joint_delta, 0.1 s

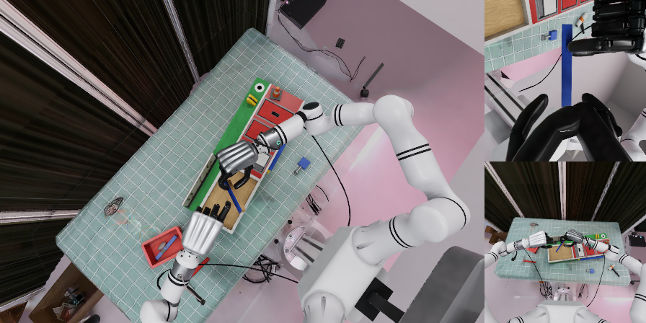R joints 59 -77 21 -67 -123 56 66, 414 14 298, -52 75 -41, 56 66 50, 16, tips -21 93 118, -42 106 147, -31 77 82, -45 76 74, -65 69 67. L joints -52 -75 -17 -57 127 88 -39, 385 70 344, -30 -73 -61, 14 -67 73, 38, tips 21 92 122, 46 122 145, 39 79 96, 49 70 65, 58 73 48. Camera 351 26 1123, 10 -11 -99, -77 -63 -1

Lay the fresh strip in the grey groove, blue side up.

R515488498527492518512484t500500500i500500500l500500500 L500500500500500500500498t500500500i500500500r500500500
